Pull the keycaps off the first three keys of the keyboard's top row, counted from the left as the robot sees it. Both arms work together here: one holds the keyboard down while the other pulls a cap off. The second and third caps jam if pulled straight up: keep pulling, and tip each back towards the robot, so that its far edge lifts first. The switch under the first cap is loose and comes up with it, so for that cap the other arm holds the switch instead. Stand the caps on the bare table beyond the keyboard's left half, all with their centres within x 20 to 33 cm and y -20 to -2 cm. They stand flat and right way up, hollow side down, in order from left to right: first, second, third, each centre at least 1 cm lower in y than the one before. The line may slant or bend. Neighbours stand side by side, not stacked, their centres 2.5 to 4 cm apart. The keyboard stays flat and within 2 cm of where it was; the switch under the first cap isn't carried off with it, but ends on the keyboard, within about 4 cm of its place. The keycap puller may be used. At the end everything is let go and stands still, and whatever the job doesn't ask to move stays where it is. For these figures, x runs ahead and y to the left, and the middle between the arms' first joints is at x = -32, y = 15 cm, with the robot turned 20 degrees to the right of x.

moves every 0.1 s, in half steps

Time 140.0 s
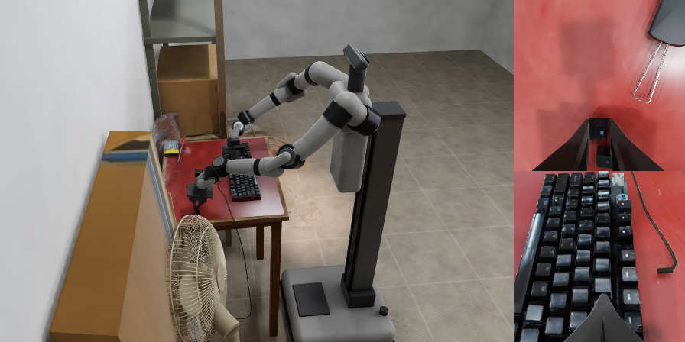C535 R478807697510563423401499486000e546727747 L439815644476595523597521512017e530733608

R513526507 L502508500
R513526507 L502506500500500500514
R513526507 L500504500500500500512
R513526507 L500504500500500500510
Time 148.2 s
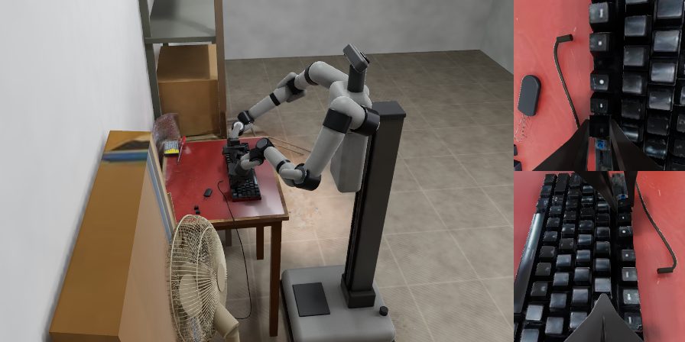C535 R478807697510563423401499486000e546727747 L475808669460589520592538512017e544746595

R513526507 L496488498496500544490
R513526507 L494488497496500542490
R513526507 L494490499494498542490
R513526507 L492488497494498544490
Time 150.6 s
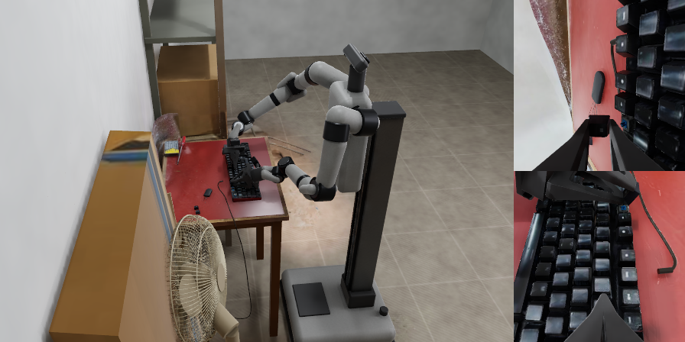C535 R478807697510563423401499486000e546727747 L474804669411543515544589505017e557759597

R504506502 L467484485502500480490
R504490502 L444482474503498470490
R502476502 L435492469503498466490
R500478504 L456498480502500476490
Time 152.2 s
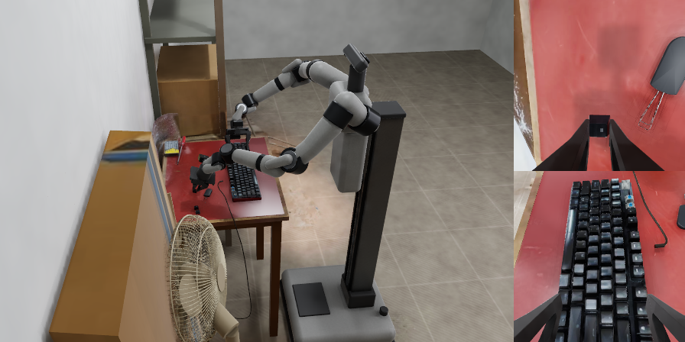C535 R482793713510564423401501487069e551715754 L437803653462590521592537513017e532734605

R503500514 L497540492502500476490
R503502508 L504528500501502486490
R503502506 L507522507503502492490
R503502506 L506526503
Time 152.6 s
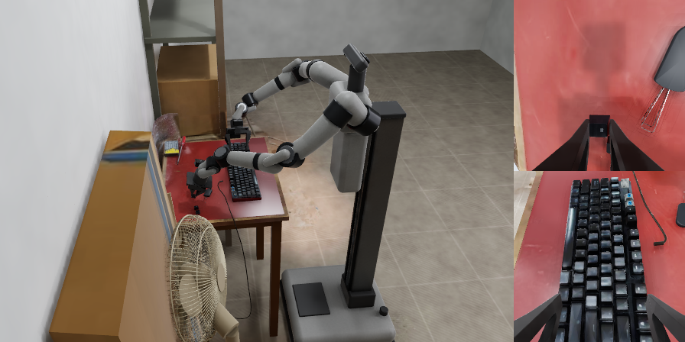C535 R482793714510564424401501487069e552714755 L435808653468592522595530513017e530732610

R503502506 L506530497
R504502504 L511530495
R502502502 L508524497
L506520499
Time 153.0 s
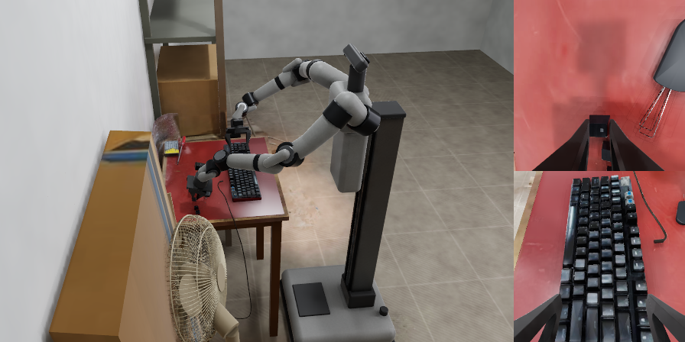C535 R482793715510564424401501487069e552714755 L436811652469593522595529512017e530733612

L504516498
L506516499
L506516499
L506518497
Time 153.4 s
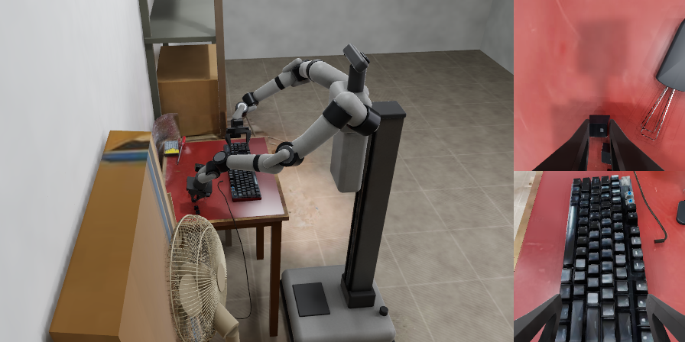C535 R482793715510564424401501488069e552714755 L436813651469593522595529512017e529733613

L506518499
L506516501
L506512503
L508510501
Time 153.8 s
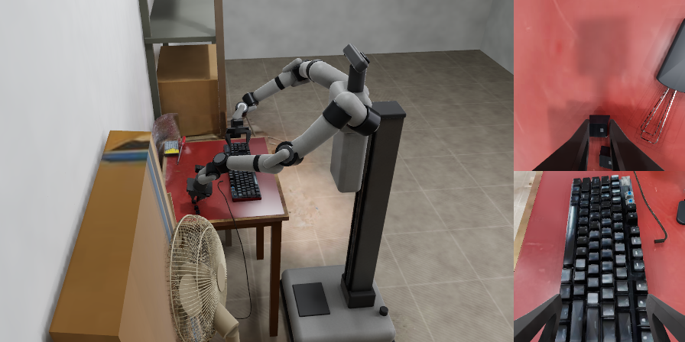C535 R482793715510564424401501488069e552714755 L436814651469593522595529513017e529733614

L506510499500500498514
L506510499500500498512
L506508501500500498510
L506508499
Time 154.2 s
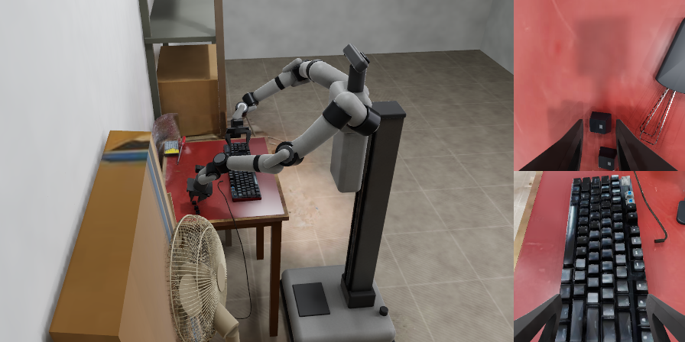C535 R482793715510564424401501488069e552714755 L436814651469593522595529513027e529733614

L506508499
L504506498
L502504500
hold
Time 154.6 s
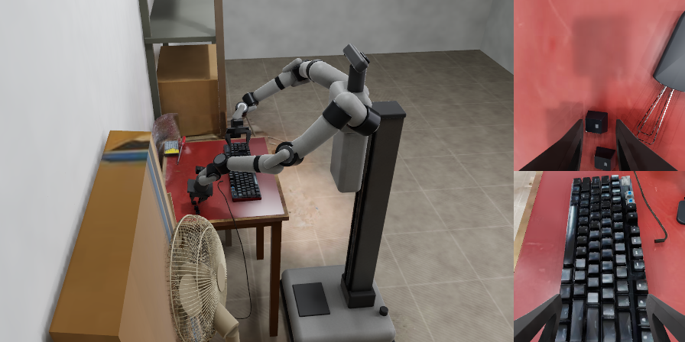C535 R482793715510564424401501488069e552714755 L437815651470593522595528513027e529733614

hold
L500498504
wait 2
L498490500
L498480500
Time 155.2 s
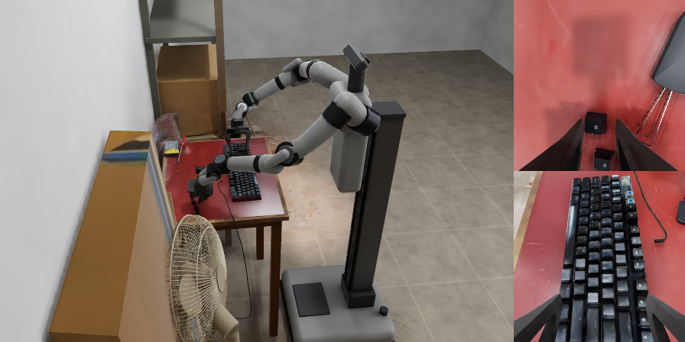C535 R482793715510564424401501488069e552714755 L437815651470593522595528513027e530733613

L496458496
L497444490
L502426480498500500540
L513422473498500500540
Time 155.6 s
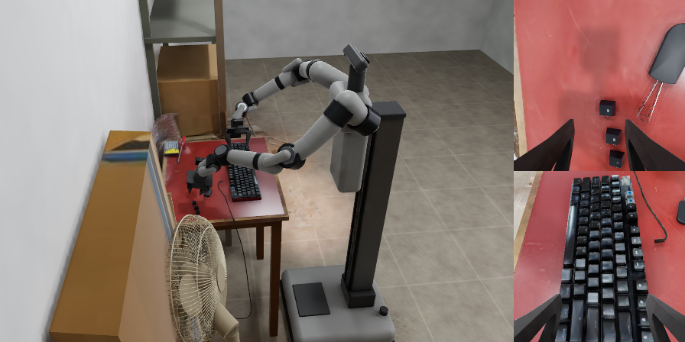C535 R482793715510564424401501488069e552714755 L437802651469592523595528513052e531731605

L528434461498500500529
L537448451496498498509
L541462452
L538466460
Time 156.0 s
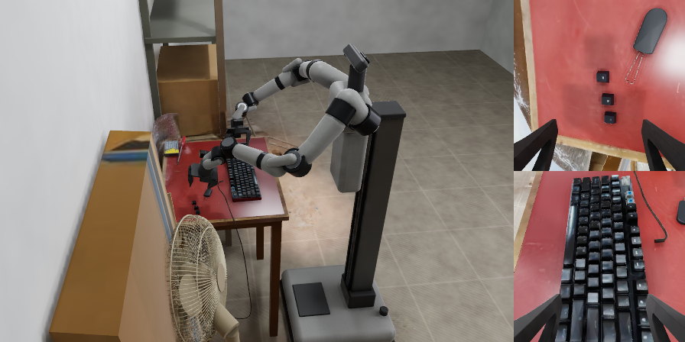C535 R482793715510564424401501488069e552714755 L443791645469592522595529513070e534728592

L527474471
L518482478
L513494489
L511500495
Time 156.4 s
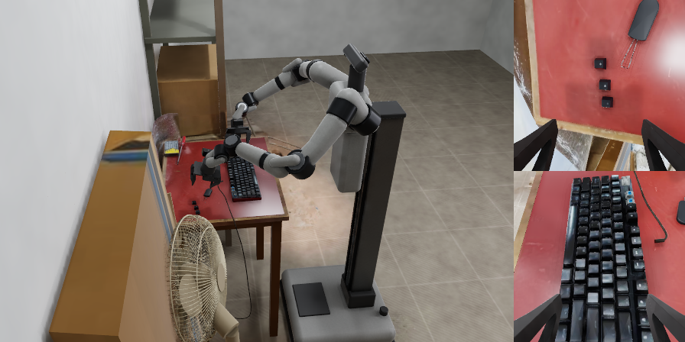C535 R482793715510564424401501488069e552714755 L446788641469592522595529513070e536726587

L508502499
L506502499
L506502499
L506502499
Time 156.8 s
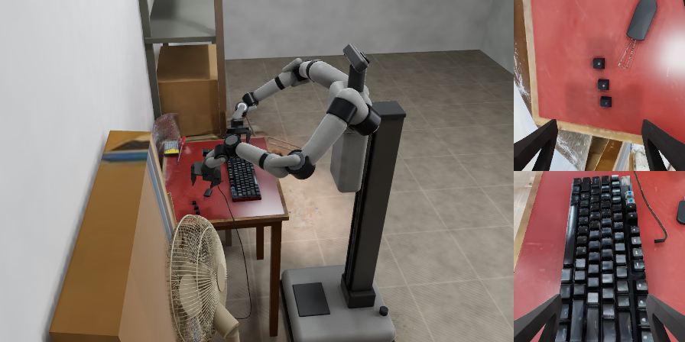C535 R482793715510564424401501488069e552714755 L446788641469593522595528513070e536726586

L504500498
hold
hold
hold
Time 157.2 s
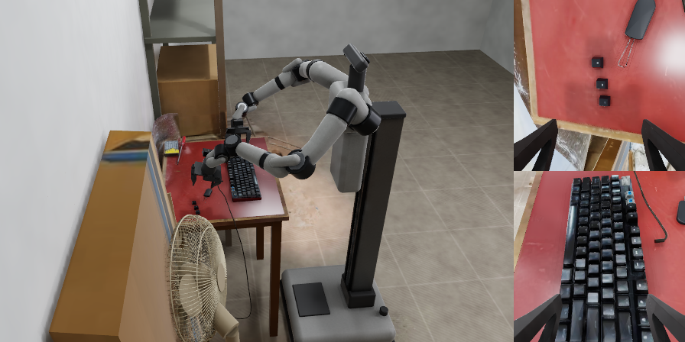C535 R482793715510564424401501488069e552714755 L446788641470593521595528513070e536726586

hold
hold
hold
hold
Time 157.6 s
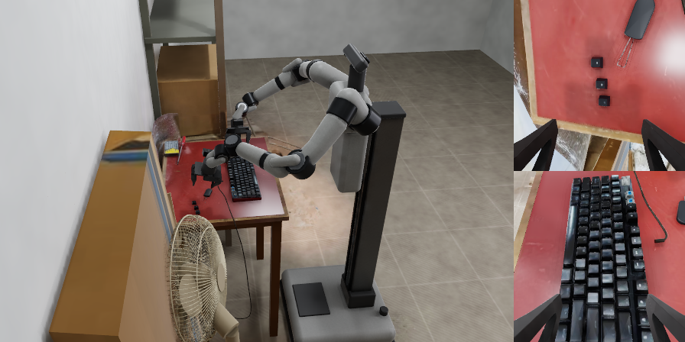C535 R482793715510564424401501488069e552714755 L447788641470593521595528513070e536726586

hold
hold
hold
hold
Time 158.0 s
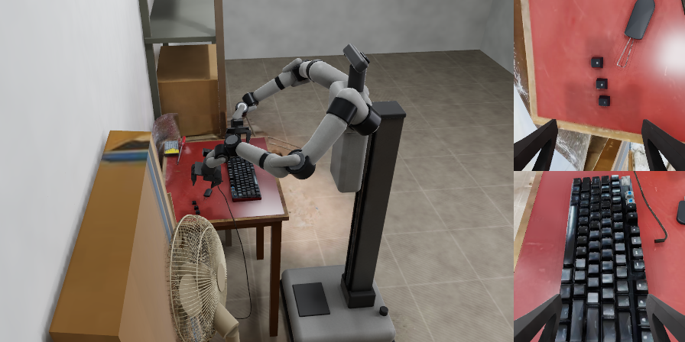C535 R482793715510564424401501488069e552714755 L447788641470593521595528513070e536726586

done
